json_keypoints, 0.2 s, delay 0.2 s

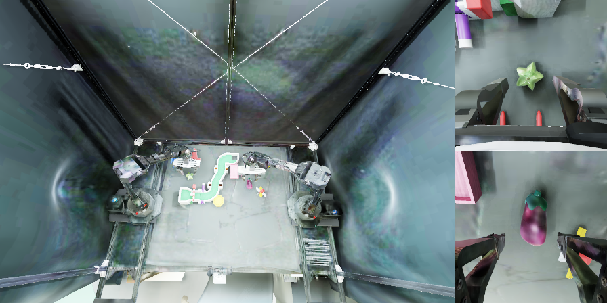R 153 -144 61, -25 0 -97, 4 -100 -1, 55. L 201 229 45, -24 0 -97, 2 100 0, 64. Camera -234 9 1226, 45 -1 -90, 2 -100 2
{"right": {"points": [182.6, -145.0, 177.4, 151.5, -107.0, 61.7, 154.2, -181.7, 60.6]}, "left": {"points": [229.6, 229.1, 161.7, 201.6, 271.0, 45.1, 199.8, 187.5, 45.4]}}

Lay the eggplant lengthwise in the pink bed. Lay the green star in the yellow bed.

{"right": {"points": [183.9, -145.8, 153.3, 150.6, -110.6, 37.1, 153.5, -186.6, 38.2]}, "left": {"points": [223.7, 227.2, 149.0, 196.0, 269.8, 32.4, 193.3, 185.7, 32.7]}}
